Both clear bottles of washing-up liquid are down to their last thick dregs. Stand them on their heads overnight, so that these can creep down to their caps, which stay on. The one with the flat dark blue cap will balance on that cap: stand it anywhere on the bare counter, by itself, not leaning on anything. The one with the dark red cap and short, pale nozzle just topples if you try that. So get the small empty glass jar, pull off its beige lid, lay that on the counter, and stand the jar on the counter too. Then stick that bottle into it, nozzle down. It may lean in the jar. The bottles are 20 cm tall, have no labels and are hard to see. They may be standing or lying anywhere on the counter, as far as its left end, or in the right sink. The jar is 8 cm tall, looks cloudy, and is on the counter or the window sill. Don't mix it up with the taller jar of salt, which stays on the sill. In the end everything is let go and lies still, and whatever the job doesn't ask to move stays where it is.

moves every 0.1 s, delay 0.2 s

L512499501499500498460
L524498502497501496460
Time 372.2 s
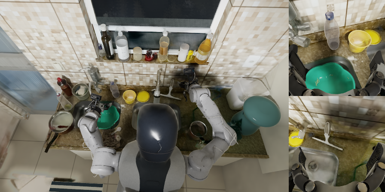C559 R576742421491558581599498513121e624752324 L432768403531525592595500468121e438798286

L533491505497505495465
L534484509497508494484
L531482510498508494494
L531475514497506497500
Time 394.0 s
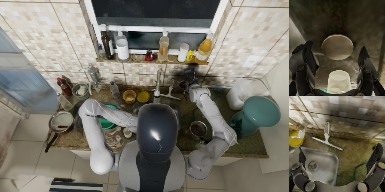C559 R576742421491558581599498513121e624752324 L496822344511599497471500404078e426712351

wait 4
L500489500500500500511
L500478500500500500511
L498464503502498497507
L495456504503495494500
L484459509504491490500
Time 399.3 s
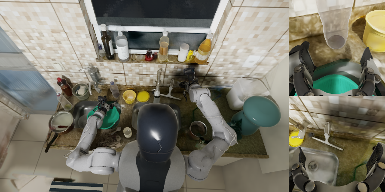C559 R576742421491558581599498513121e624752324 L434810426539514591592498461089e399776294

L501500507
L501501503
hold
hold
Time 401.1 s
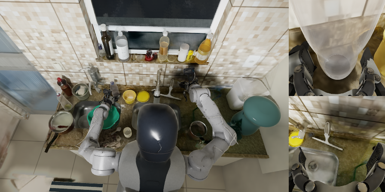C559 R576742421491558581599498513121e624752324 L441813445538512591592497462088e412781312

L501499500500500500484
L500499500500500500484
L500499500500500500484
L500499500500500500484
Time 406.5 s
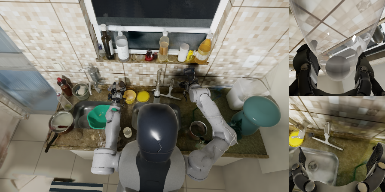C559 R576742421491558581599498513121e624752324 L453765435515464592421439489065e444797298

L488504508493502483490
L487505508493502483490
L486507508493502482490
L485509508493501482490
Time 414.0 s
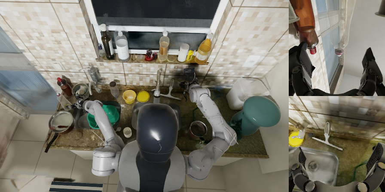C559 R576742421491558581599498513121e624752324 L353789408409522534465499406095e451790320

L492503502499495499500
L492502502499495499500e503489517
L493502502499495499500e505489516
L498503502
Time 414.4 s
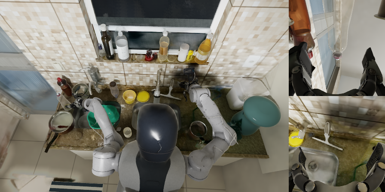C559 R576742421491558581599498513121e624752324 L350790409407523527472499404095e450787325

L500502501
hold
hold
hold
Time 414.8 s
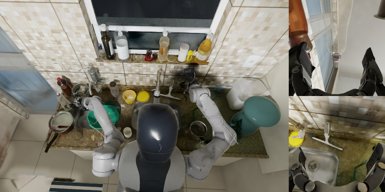C559 R576742421491558581599498513121e624752324 L349790409406524524475499403095e450784329

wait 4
L491503503
L482505505
L473505506
L469505507
L472505506e484486513
L478504504e488487512
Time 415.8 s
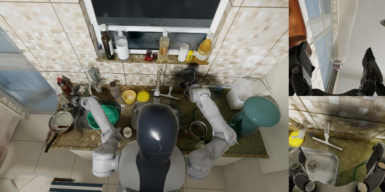C559 R576742421491558581599498513121e624752324 L342793412406524524475498403095e446782331

L485504503
L487502501
L489501501
L490501502
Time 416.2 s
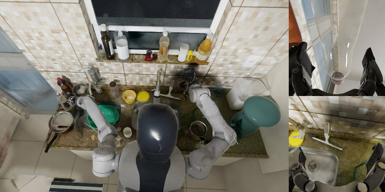C559 R576742421491558581599498513121e624752324 L334795414406524524475498403095e440777335

L494500501499500500492
L497499500499500500492
L498499500500500501484
L499499500500500501484
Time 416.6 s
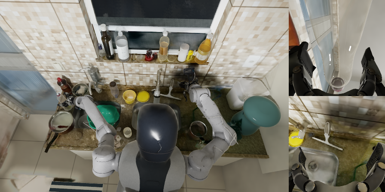C559 R576742421491558581599498513121e624752324 L331795414406524524475498403090e438775336

L499499499500500500484
L499499499500500500484
L499498500500500500484
L499499500500500500484
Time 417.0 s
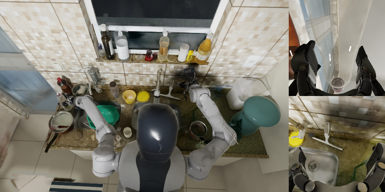C559 R576742421491558581599498513121e624752324 L331795414406524524475498403069e438775336

L499499500500500500484
L500500500500500500492
L500500500500500500492
L500490500500500500492
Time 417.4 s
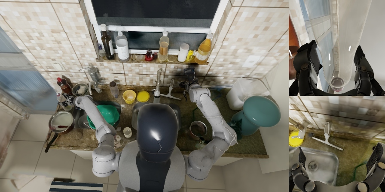C559 R576742421491558581599498513121e624752324 L331795414406524524475497403064e438775336

L500481500
L500468501
L501463501e509495507
L501474501e508495506
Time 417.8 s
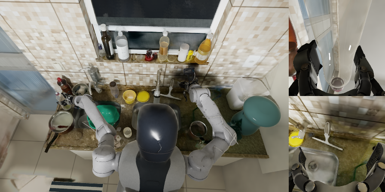C559 R576742421491558581599498513121e624752324 L330790414406525523475497403064e438775337

L501493500
L501503500
L501502500
hold
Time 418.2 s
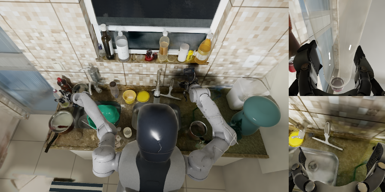C559 R576742421491558581599498513121e624752324 L330782414406524524475497403064e440774338

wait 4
L506497503498501504490
L512494506496501508490
L521492510494503513490
L525491512492505516490
L528491512491507517490
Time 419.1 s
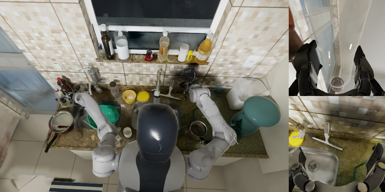C559 R576742421491558581599498513121e624752324 L334780415404517524475492404064e441775337

L527489510491507517490
L527490508490508516490
L526491507490509515490e512516483
L525491504491510515490e512516480
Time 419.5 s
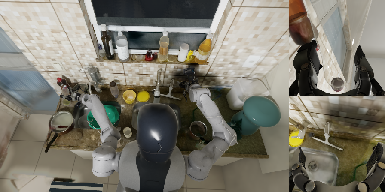C559 R576742421491558581599498513121e624752324 L345776420405498531470474408064e445781332

L525492502491509515490
L524492499491509516490
L525492499490509515490
L525492495490508515490
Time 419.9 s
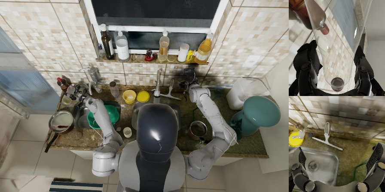C559 R576742421491558581599498513121e624752324 L355772421413482545466456417064e449787324

L525492494490508516490
L525493492490508516490
L524493490490507516490
L524493487490507517490
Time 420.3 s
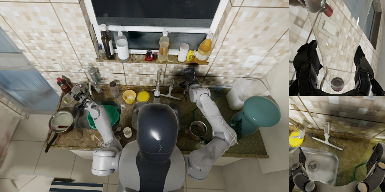C559 R576742421491558581599498513121e624752324 L365768420424471558469438428064e449793312

L525494486490506517490
L525495484490505517490
L525495484491505517490
L525495482491505518490
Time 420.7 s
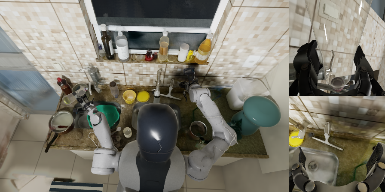C559 R576742421491558581599498513121e624752324 L375765414438463569480423440064e447797299

L526496482491504518490
L527497480491503518490e500501466
L527498480491503518490
L527499478492503518490
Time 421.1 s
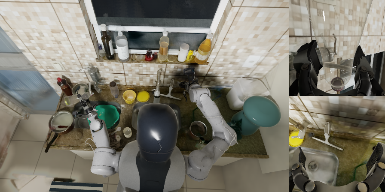C559 R576742421491558581599498513121e624752324 L385763407452457577498413451064e444798285

L528499478493503518490
L529499477493502519490
L529500477493502519490
L529500477494502519490
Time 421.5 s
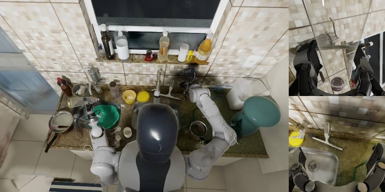C559 R576742421491558581599498513121e624752324 L396762398467455583521411459064e444797272

L530501477495502518490
L519501485497501511490e507494482
L518502485497501510490e509494483
L524501481496501515490
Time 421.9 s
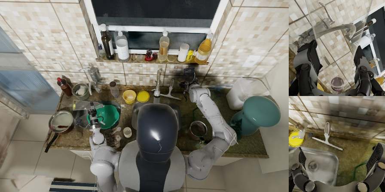C559 R576742421491558581599498513121e624752324 L407762389480453586542417465064e444794259

L518502485497500511490
L519502485497500511490
L527502482497501515490
L520502485498501511490
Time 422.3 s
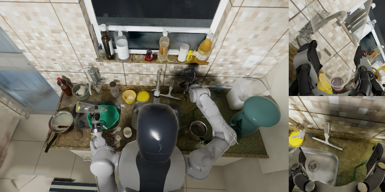C559 R576742421491558581599498513121e624752324 L415762383489454588556424467064e447791252

L520503486498501511490
L527503483497501515490
L522503486497501511490
L522503486498501510490
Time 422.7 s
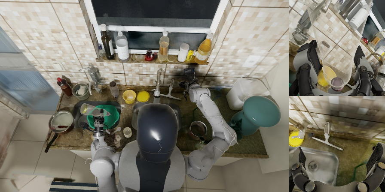C559 R576742421491558581599498513121e624752324 L425763376500455589570436468064e450787245

L528504483498501514490
L523504486498501511490
L524504487499501511490
L530504485499502514490e499483482
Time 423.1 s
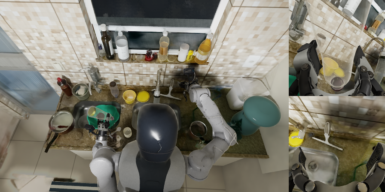C559 R576742421491558581599498513121e624752324 L435764370509458590580449469064e454782239

L525505487498502511490e492483481
L528506488498503511490
L532507487498502513490
L528506488498502511490e498484486
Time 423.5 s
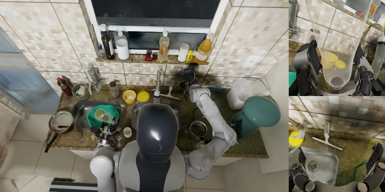C559 R576742421491558581599498513121e624752324 L446766365518462591587464467064e454776233

L528507490499502511490e493485487
L533508490499503513490
L530508491498503511490
L517504494499502506490
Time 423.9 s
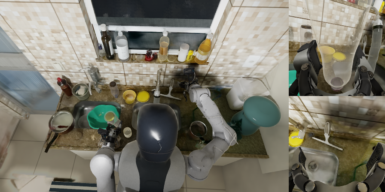C559 R576742421491558581599498513121e624752324 L458769360528468590592481465064e455770228

L513505497499501504490
L514508498499501506490e492496497
L513508497499501505490e490496497
L512507497499502504490
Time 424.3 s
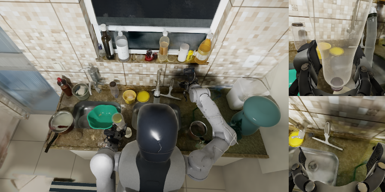C559 R576742421491558581599498513121e624752324 L465772358533472590593490463064e455767226

L509506498499502503490
L507505498499501503490
L507505498499500503490
L507505499499501502490
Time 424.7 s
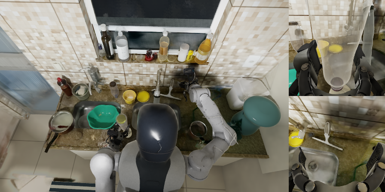C559 R576742421491558581599498513121e624752324 L469774357536475590592495462064e452767225

L506504499500501502490
L505503499
L503502499
hold
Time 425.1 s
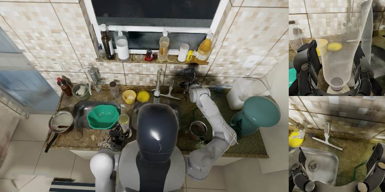C559 R576742421491558581599498513121e624752324 L472776357538477590592499461064e452766225

hold
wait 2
L501511500
L501521501499500500490
L501528501
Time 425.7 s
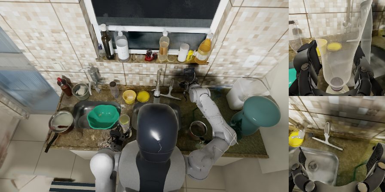C559 R576742421491558581599498513121e624752324 L472777356538477590592499461064e452767225

L501526501
L501522501
L500517501
L500515500
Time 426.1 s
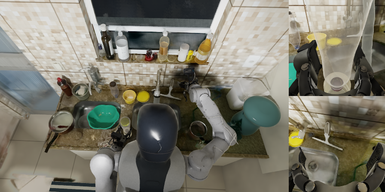C559 R576742421491558581599498513121e624752324 L472787357538478590592499461064e452770227

L500513500
L500508501
L500506501
L500506500
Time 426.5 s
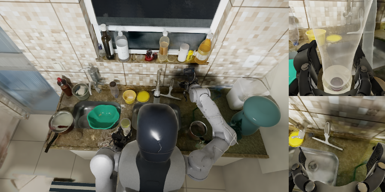C559 R576742421491558581599498513121e624752324 L472793357538478590592499461064e451772229

L501506500
L501506500
L500508500
L500506501
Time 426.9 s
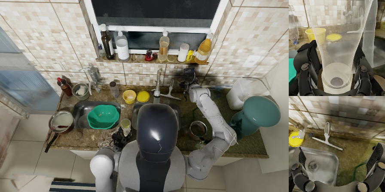C559 R576742421491558581599498513121e624752324 L472795357538478590592499461064e451773230

L500504501
L500504500
L500505500
L500505500
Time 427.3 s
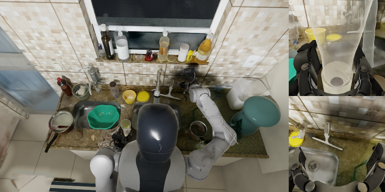C559 R576742421491558581599498513121e624752324 L472796357538477590592499461064e451773230

L500505500
L500505500
L500505500
L500505500
L500505500
L500505500
L500505500
L500505500
L500505500
L500505500498500500527
L500505500498500500527
L500505500499500501519
L501504499
L500504499
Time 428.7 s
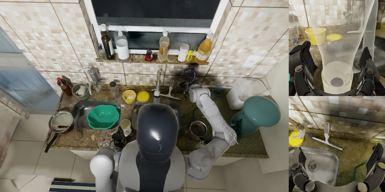C559 R576742421491558581599498513121e624752324 L472796357538477590592498461087e451773230

L500505500
L500505500
L497503493
L495502485
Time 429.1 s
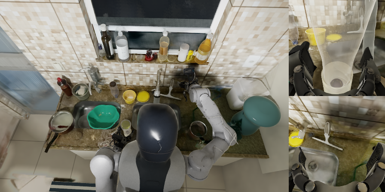C559 R576742421491558581599498513121e624752324 L472796357538477590592499461089e451773230

L491500477
L490496477
L491497480
L493497484
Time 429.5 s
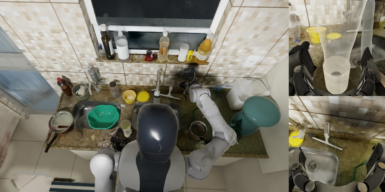C559 R576742421491558581599498513121e624752324 L470796350538477590592499461089e450769227

L494498486
L495498489
L496498491
L497498492
